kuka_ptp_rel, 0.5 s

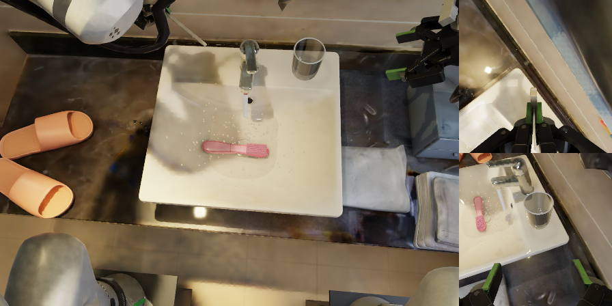R joints 78 -37 -86 -131 18 134 -93, 547 -275 286, 21 74 -64, 96 -28 0, 91. L joints 93 14 -107 -125 38 140 -92, 611 211 322, 44 8 -90, 77 -55 33, 7. Camera 82 0 918, 34 7 -94, 9 -100 -4

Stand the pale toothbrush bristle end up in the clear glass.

R: GRIP(90.5)
L: PTP_REL {A1 -0.17, A2 -0.89, A3 -7.93, A4 1.82, A5 9.50, A6 0.50, A7 0.85}
L: GRIP(0.0)
